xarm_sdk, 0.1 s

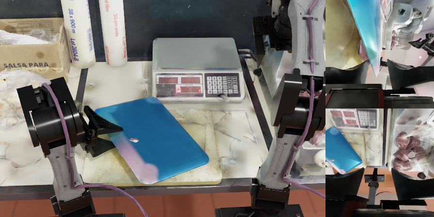R 276 -281 312, 47 -1 -88, -2 -100 0, 87. L 242 146 95, 47 -84 -28, 6 -28 96, 59. Camera -529 59 889, 74 -5 -67, -6 -100 0
right.set_servo_cartesian([275.5, -280.8, 312.5, 179.7, -28.2, -1.2])
right.set_gripper_position(850)
left.set_servo_cartesian([241.8, 146.3, 95.3, 106.1, -4.9, 27.8])
left.set_gripper_position(573)

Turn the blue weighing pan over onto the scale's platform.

left.set_servo_cartesian([245.1, 133.7, 110.5, 107.6, 1.2, 30.5])
left.set_gripper_position(571)
